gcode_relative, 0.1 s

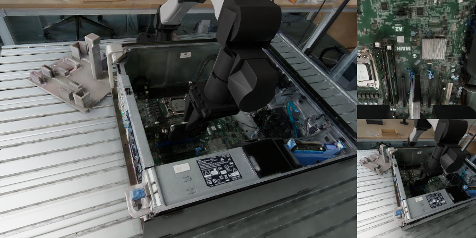R 424 179 109, 2 -6 -100, 83 55 -2, 12. Camera 746 186 497, -65 -6 -76, -25 96 15

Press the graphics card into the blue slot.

G91 G1 X-0.2 Y0.5 Z-0.9 A-0.2 B0.3 C0.0 S0.0
